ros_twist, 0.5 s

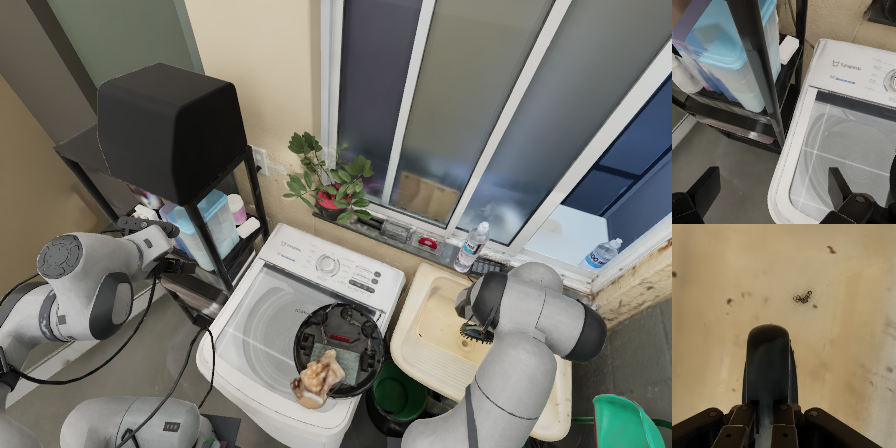R 455 -600 136, -4 -10 -99, -98 21 2, 12. L 350 377 587, 50 0 -87, -4 -100 -2, 88. Camera -51 -57 1315, 63 4 -78, 10 -99 3

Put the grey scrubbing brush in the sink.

right_twist: {linear: {x: -0.003, y: -0.006, z: -0.070}, angular: {x: 0.00, y: 0.00, z: -0.01}}
right_gripper: {position: 0.000}
left_twist: {linear: {x: 0.000, y: 0.000, z: 0.000}, angular: {x: 0.00, y: 0.00, z: 0.00}}
left_gripper: {position: 0.088}
